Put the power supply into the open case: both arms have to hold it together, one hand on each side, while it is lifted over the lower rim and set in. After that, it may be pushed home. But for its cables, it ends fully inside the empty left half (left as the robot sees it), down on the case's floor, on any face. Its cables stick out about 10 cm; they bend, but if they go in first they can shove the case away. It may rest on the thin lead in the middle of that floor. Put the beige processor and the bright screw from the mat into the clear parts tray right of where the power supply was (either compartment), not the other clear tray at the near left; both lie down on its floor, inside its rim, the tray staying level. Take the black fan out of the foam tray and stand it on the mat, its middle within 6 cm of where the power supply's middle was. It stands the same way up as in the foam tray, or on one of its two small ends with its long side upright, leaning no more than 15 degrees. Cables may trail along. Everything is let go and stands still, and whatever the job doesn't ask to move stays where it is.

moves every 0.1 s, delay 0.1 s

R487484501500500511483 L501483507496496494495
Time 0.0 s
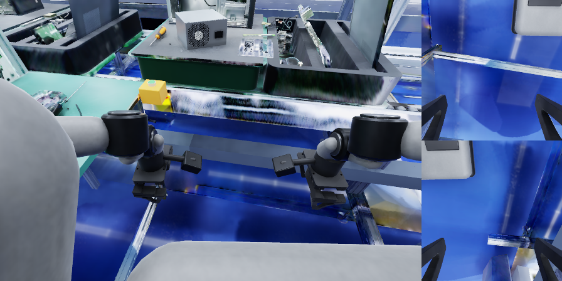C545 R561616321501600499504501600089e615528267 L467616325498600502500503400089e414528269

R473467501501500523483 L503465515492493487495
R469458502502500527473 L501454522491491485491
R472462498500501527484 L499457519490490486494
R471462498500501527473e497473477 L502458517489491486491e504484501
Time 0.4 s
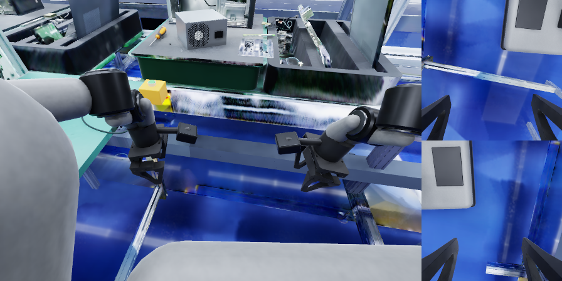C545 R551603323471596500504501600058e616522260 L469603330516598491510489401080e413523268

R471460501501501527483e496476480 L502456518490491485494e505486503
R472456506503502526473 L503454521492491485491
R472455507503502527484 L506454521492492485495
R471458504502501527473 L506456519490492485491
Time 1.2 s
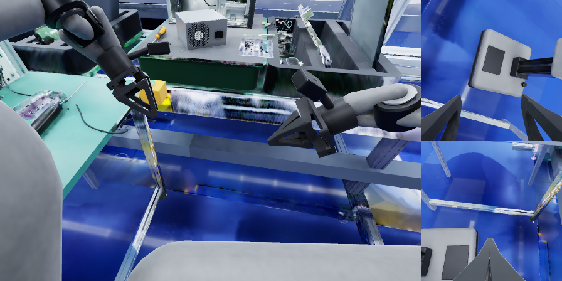C545 R528574323416555502503501600000e616514252 L469571343553581476523459412060e416518273

L503501499
hold
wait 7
R500493499e500492499 L500493500e500493500
R500486500e500485499 L500486500e500486500
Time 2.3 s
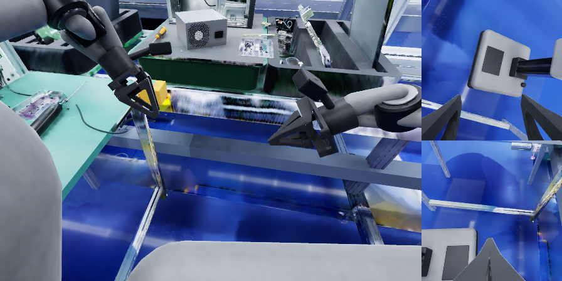C545 R528574323416555503504501600000e616513252 L470572342554581475522458412060e416518273

R499480500e501481501 L499480502e499481501
R498477499e502478502 L498477503e499478501
R498478499e502477503 L498476502e498477501
R498479497e503475504 L499476501e497476501
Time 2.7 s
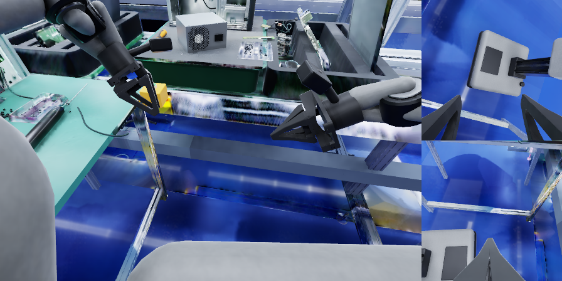C544 R529568325417555506507501600000e614508250 L470566343553581475521458412060e416513274

R498477498e502475503 L498475501e498476501
R498477497e501475502 L498475502e499476501
R498478498e502477502 L498477502e499477501
R498478498e502476503 L497476502e498476501
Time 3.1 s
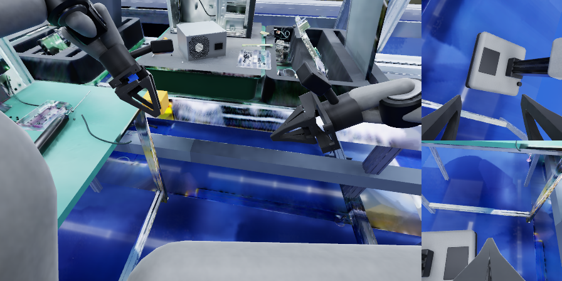C544 R529570323417555506507501600000e614510248 L471568341553580474520458411060e416515273

R498478497e502476502 L497475503e499476501
R497478497e502476503 L497478502e498477501
R498478498e503475504 L498476501e498476501
R498477496e502475502 L497475502e498476501
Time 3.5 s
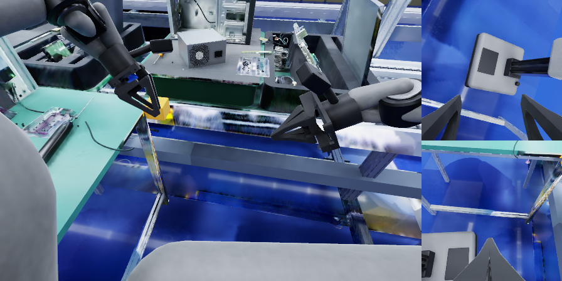C545 R529571324416555505507501600000e614511250 L470569342554580474521458412060e415516273

R498477497e501476501 L498476502e499476500
R498478498e501476501 L498478502e499477501
R498478497e502476502 L497477502e498476501
R498477497e501476502 L497475502e499476500
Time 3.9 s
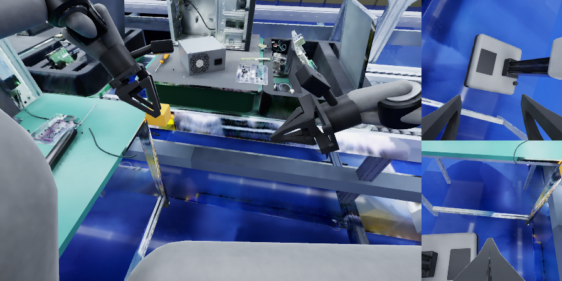C545 R532570324416555505507501600000e617510251 L474568342554580474520458412060e419515274

R498478498e502477502 L497478502e498478501
R498478498e502476503 L498476501e498476501
R498477497e501475502 L497475502e498476500
R498477498e502476503 L497478501e498477501
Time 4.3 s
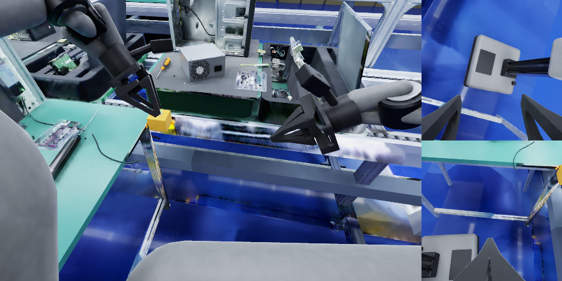C544 R528573321416555505506501600000e614513248 L470571339553581474521458412060e415518271

R498478499e503476504 L497477501e498476501
R498478498e502475503 L498475502e498475501
R498478498e502476503 L498478501e498477501
R498477498e503475504 L498476501e497476501
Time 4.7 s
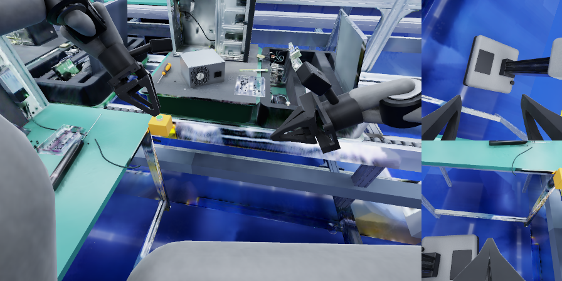C544 R533568319416555504506501600000e619508246 L474566337554581475522458412060e421513268

R498478497e502475503 L498475502e498476501
R498478496e501476501 L497476502e499476501
R498478498e502477502 L497478502e498477501
R498478498e502476503 L497476502e498476501
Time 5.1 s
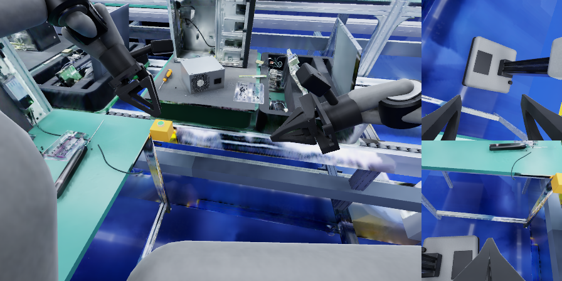C544 R531571324416555505506501600000e617511250 L473568342554580474520458412060e418516273

R498478496e501475502 L497475503e499476501
R498477498e502476502 L497478502e498477501
R498483499e503481504 L497482501e498481501
R498491498e502488503 L497487502e498488501
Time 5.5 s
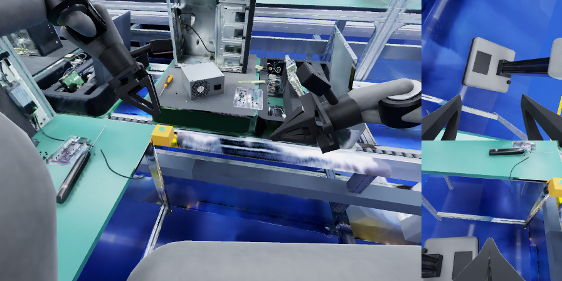C545 R529566325417555506508501600000e613506251 L471563344553580474520458411060e415511276

R498496498e502494502 L498494502e498495501
R498498497e502496502 L498496502e498497501
R498499497e502497502 L498497502e498497501
R498499498e502497502 L498497502e498498501
R498499498 L498497502
R499499498 L499497502
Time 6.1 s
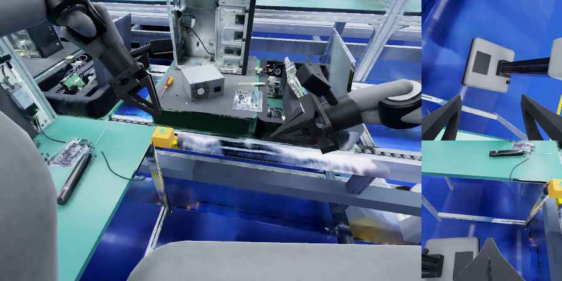C544 R526575327416555505507501600000e612515253 L468572345554580474520458411060e413519277

R499499498 L499499501
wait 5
B505500500
B510500500
B515501501
B518501501
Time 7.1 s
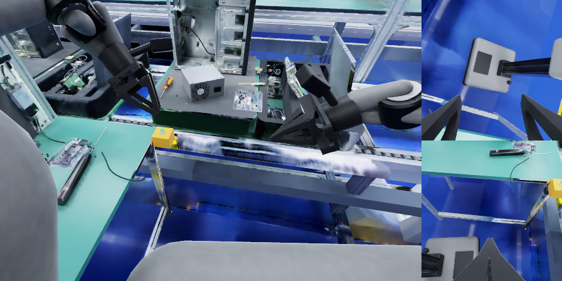C544 R526575327417555505507501600000e612515253 L468572346553581475521459411060e413519277

B519501501
B519502500
B519502501
B519502501
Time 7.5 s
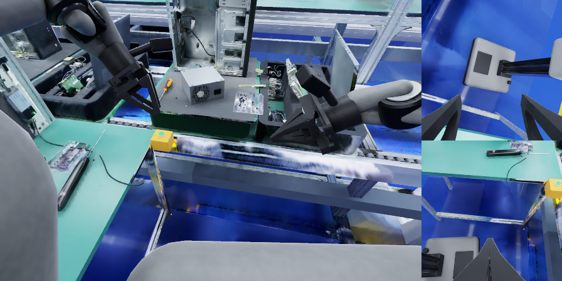C545 R529573324417555504506501600000e614513251 L470570342554581475521459411060e416517273

B519502501
B519502501
B519502501
B519503501
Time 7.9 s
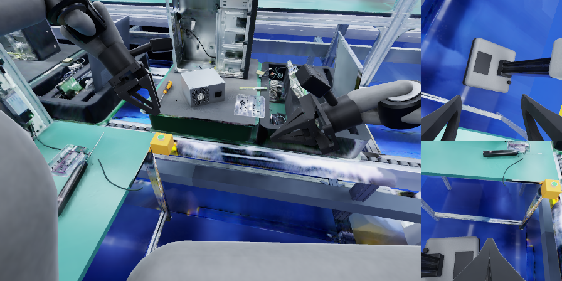C545 R531571323417555506507501600000e615511249 L472568343553581474520459411060e417516274

B519503501
B519503501
B519502501
B519502501
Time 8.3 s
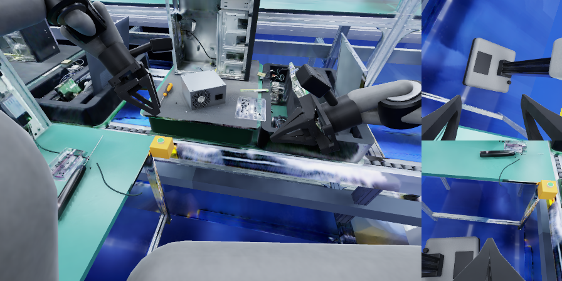C545 R529571324417555505506501600000e615511250 L471568343553581475521459411060e416515273

B519502500
B519502500
B519503501
B519503501
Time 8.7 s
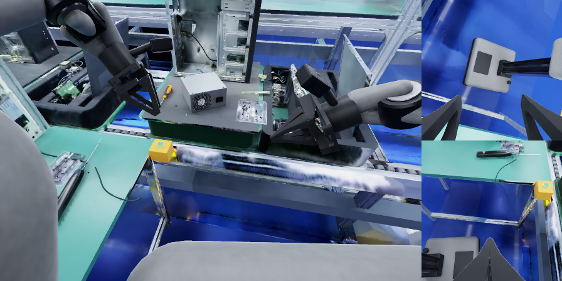C544 R532573324417555504506501600000e618512251 L474569343554581475521459411060e419517274

B519503501
B519502501
B519502501
B519502501
